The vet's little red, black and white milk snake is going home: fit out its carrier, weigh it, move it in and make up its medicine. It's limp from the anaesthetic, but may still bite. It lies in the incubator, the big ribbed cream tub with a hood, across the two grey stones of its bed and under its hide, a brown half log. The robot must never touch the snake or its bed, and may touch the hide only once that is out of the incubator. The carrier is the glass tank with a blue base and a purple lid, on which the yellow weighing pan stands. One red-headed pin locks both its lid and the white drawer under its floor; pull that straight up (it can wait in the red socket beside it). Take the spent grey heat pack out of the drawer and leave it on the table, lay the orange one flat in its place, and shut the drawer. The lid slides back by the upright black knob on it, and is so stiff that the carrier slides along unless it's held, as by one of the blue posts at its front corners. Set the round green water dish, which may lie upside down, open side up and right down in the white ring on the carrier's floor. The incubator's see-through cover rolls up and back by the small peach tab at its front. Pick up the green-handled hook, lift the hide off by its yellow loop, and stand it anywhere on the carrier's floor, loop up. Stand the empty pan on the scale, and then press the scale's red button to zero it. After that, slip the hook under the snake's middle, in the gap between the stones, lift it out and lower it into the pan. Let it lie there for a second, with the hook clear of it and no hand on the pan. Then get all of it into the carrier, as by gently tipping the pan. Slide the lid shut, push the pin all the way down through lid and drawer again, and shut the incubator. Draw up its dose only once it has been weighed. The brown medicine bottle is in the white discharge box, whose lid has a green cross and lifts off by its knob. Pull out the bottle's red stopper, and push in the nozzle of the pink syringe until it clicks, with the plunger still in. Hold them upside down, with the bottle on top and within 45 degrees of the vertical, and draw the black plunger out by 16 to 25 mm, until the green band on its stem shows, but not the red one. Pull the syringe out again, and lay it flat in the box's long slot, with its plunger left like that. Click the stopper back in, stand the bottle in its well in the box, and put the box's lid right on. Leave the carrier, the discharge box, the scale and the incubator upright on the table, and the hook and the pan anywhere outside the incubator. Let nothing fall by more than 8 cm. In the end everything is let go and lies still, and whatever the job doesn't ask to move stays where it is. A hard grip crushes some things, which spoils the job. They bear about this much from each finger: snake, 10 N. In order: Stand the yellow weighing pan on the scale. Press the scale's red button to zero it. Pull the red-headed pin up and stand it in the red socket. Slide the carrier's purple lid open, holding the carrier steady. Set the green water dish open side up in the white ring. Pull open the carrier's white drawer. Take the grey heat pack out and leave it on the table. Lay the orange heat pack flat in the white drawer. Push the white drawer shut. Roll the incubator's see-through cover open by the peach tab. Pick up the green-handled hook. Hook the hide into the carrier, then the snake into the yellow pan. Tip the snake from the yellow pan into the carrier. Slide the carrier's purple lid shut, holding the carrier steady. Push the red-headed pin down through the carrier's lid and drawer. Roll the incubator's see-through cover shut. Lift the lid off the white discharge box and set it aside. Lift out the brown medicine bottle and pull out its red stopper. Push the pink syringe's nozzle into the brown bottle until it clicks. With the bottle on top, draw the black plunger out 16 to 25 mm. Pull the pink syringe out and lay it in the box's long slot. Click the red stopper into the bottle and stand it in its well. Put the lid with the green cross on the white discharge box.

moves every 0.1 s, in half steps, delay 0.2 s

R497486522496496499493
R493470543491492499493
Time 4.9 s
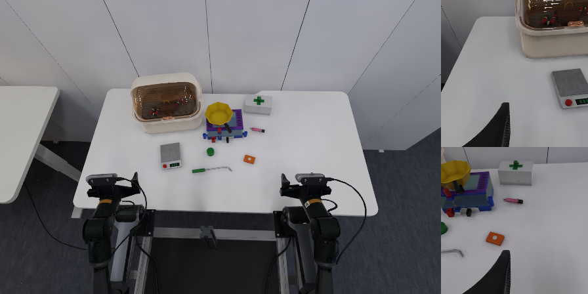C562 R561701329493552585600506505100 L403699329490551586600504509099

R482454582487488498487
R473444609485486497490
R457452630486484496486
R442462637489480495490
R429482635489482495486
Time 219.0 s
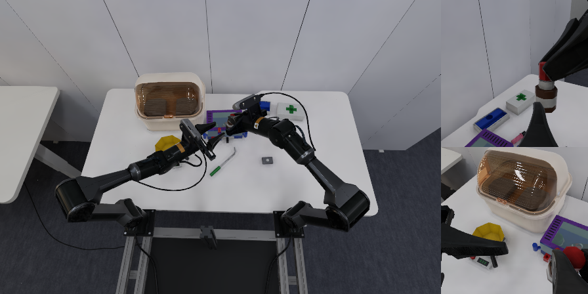C562 R501673373442555560578518559017 L492677364581506559559504419046

R501482496
R504484498
R503484499
R503484499
R503484499
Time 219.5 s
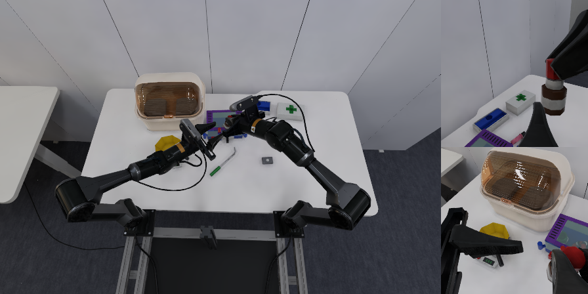C562 R500673371443556560579518559017 L492677364581506559559504419046

R503486499
R503490499
R500496500
hold
hold
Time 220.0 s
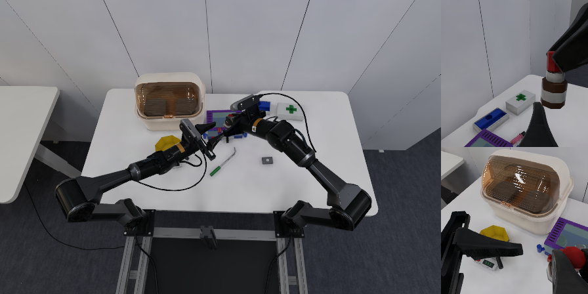C562 R501670371442554561579517559017 L492677364581506559559504419046

hold
L519504515504500498500
L538508530507500497500
L549508538507500497500
L548500539508500496500
L538492533506500494500
L533490527505500496500
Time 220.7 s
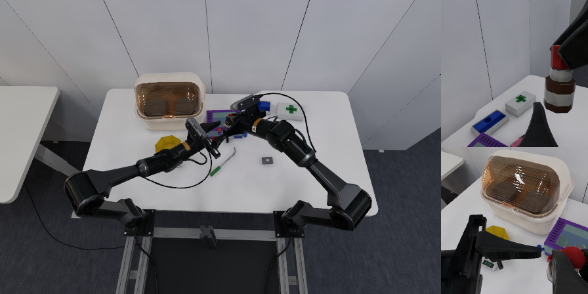C562 R501670371442554561579517559017 L498681368581505558558505419046

L519490518
L512490511
L506490506
L506490506
L504492505
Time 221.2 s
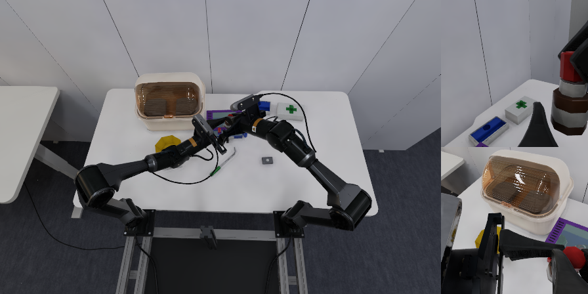C562 R501670371442554561579517559017 L502680371581503558558505419046

L504492505
L502494504503498499460
L502496504501498498460
L502498501500500500468
L501498498498500499475
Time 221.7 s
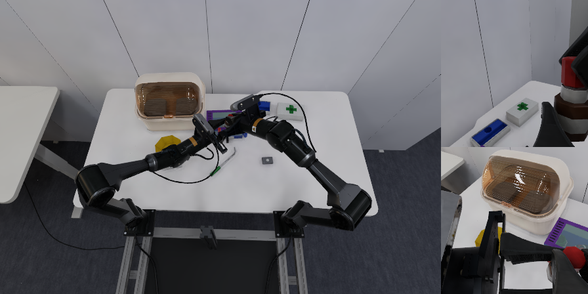C562 R501670371442554561579517559017 L502680371581502559558506419029

L501500498498500499475
L501500498500500500475
hold
hold
R503486502
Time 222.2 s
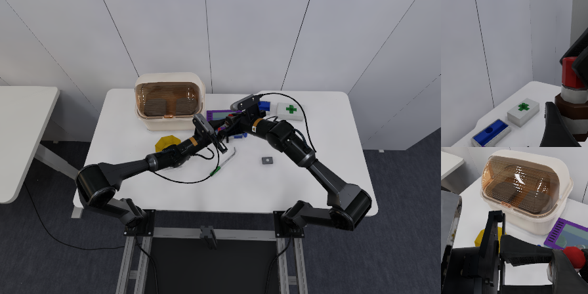C562 R501670371443554561579517559017 L502680372581502559559506419026

R507472504
R508460506
R508454506 L497506501
R507456507 L497514501
R507458507 L496520502495500504490
R507462507507502504490 L496522502494500506490
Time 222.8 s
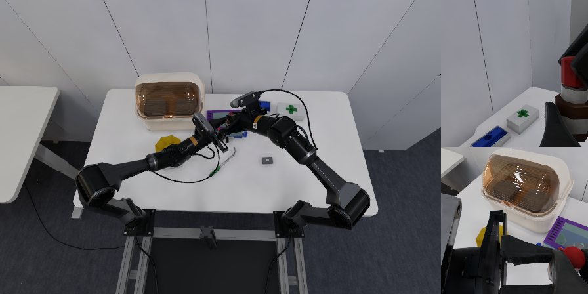C562 R501667371443557559579517559017 L503676371581498558558506419026

R507466507508502506490 L499522502496500507490
R507484504 L500506500
R505492503 L500490500
R507492504 L500486500
R507492504 L500486500
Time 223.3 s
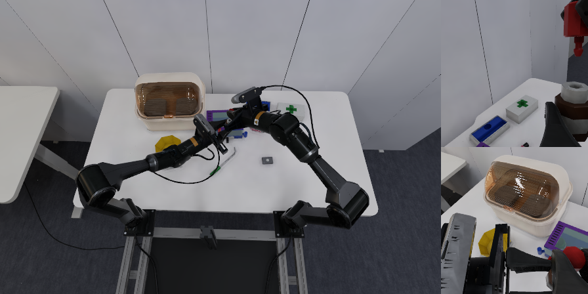C562 R501663371442555560578518559017 L502681371581504559558506419026

R505494503 L500488500
R502496501 L500488500
L500488500
L500490500
L500492500
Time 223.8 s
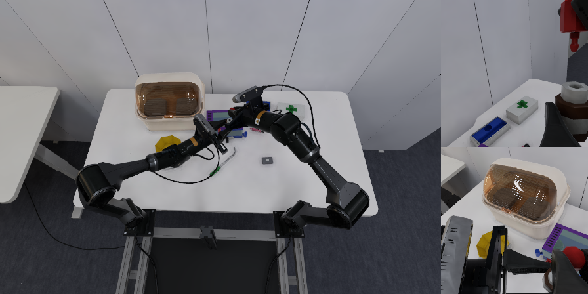C562 R502662372442554561579517559017 L502680371581503558558506419026

L500494500
L500494500
L500496500
L500496500
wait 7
R507500529503504492490
R513496557507508486490
R526502599513512473490
R534516629517514461490
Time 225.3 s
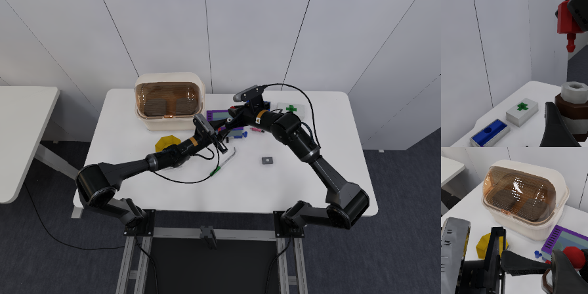C562 R503660375443553563580516558017 L502680371581502558558506419026

R548536645517514446490
R557548649515512438490
R569570630508508431490
R577588611502506429490
R585614581491502424490
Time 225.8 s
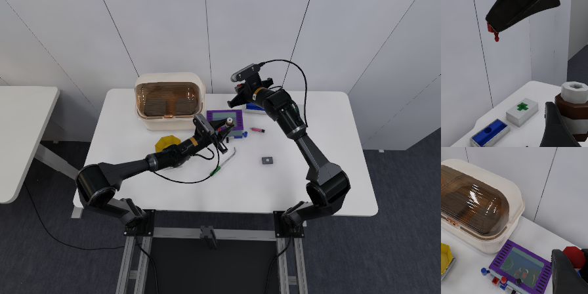C562 R512664402466558574584483552017 L502680371581502558558506419026

R590632560483500424490
R593646533473496425490
R595656513468494426490
R593662490460490430490
R593662476458490433490
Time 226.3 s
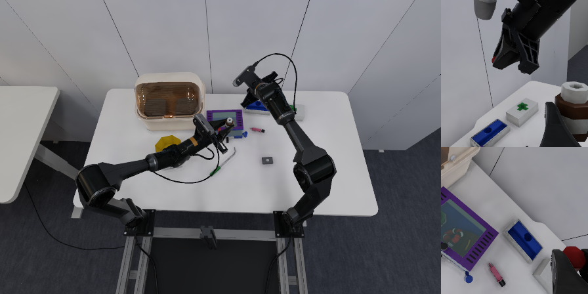C562 R527684414493572570568453555017 L502680371581502558558506419026

R590660462456488437490
R590658452452486439490
R588654443449484442490
R588650436446484445490
R586646428443482445490
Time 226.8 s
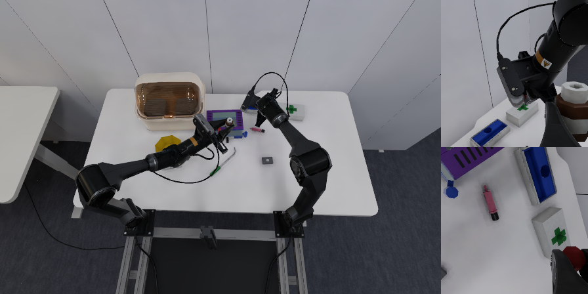C562 R544714408520585549540447575017 L502680371581502558558506419026

R586644421440480446490
R584640417436478448490
R585638412435478450490
R576624418438478456490
R569614426443480460490
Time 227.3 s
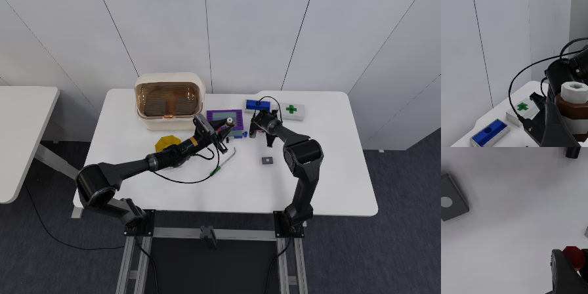C562 R558743394543588521513470595017 L502680371581502558558506419026

R549590448459486471490
R536574464473492479490
R523554479484496487490
R516544487491498492490
R512528489496500492490
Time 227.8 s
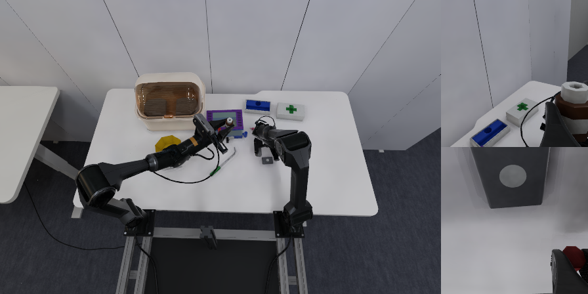C562 R567762384557582503499497600017 L502680371581502558558506419026

R512516489496500492490
R513508487496500492490
R512506486494500494490
R512508486494500494490
R512506486494500494490
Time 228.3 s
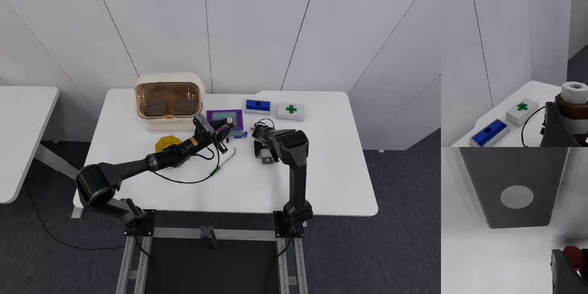C562 R568766384557582502498498600017 L502680371581502558558506419026

R511506488496500495490
R507502493
R506500494
R504500498
R504498498
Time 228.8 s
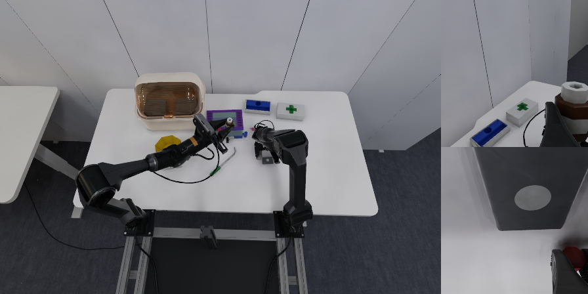C562 R569767383559581501498500600017 L502680371581502558558506419026

hold
hold
hold
hold
R500500500500500500516
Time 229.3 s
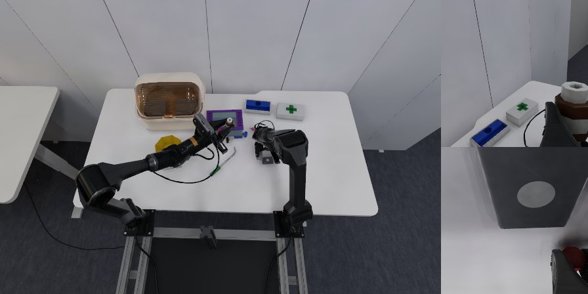C562 R569767383559581501498500600017 L502680371581502558558506419026

R500500500500500500516
R500500500500500500513
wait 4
R482480502
R463458504501500503500
R455452521503506514500
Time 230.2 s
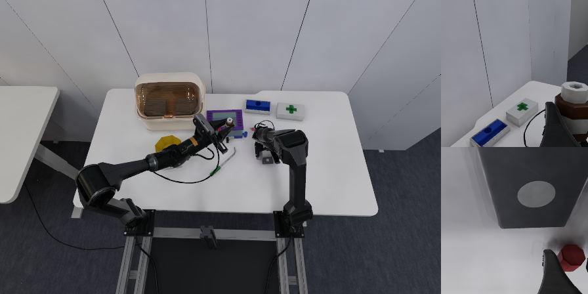C562 R569766382560580500499501600031 L502680371581502558558506419026

R447452537507510526500
R446460563508516546500
R444466580511520560500
R438468600511522570500
R426472612515522575500
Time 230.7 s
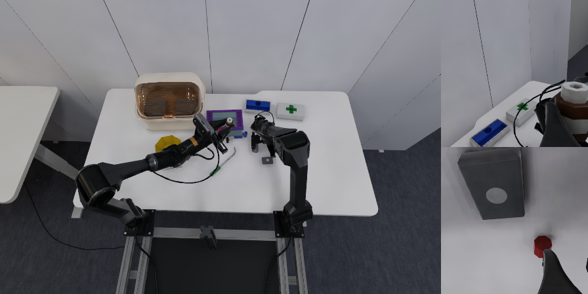C562 R561759390545589498507499600031 L502680371581502558558506419026

R409480615513520571500
R402488608511520567500
R412492585506514552500
R421492565505510539500
R445492540503506524500
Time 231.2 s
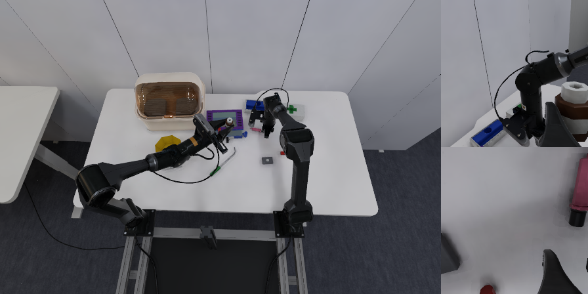C562 R547756412501600502525498597031 L502680371581502558558506419026

R461492527503504517500
R476492518503500509500
R482492512503500507500
R486492510504500505500
R486494510504500505500
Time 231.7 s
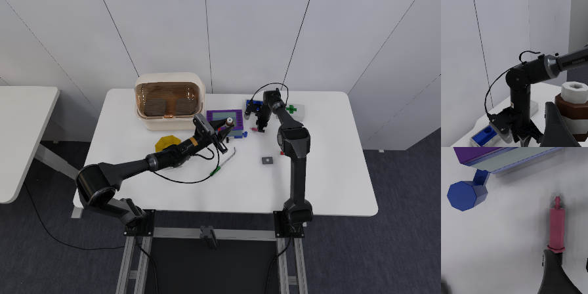C562 R541756416492600502528500596031 L502680371581502558558506419026

R486494510504500505500
R486494510504500505500
R489494509
R491496506
R495498504
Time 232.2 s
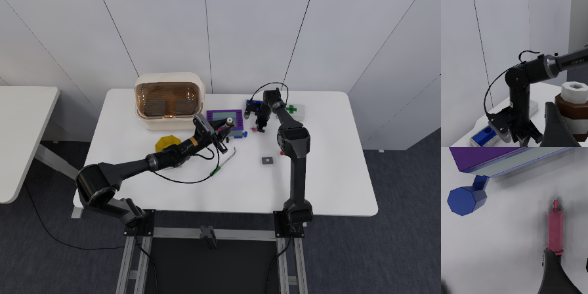C562 R540756417491600502529500596031 L502680371581502558558506419026

hold
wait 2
R493524500
R489550502500498500500
R487562501
R489564498
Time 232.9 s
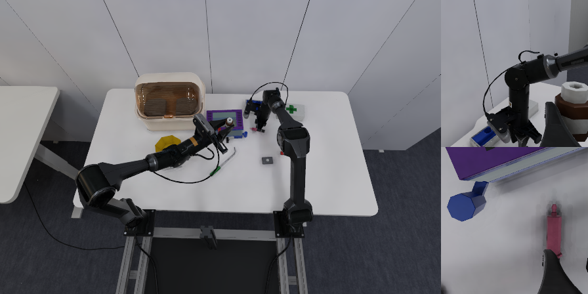C562 R539757418490599503528500596031 L502680371581502558558506419026

R493550496500498500500
R497538498
R498524499
R499514497
R499508497
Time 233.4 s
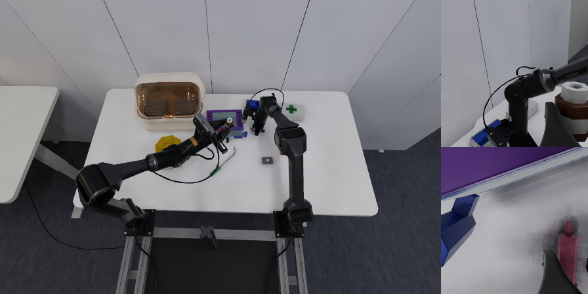C562 R538767418490599503527499596031 L502680371581502558558506419026

R501506496
R501506496
R501506496
R501504496498500499468
R499502497498500499468
R501502498498500499482
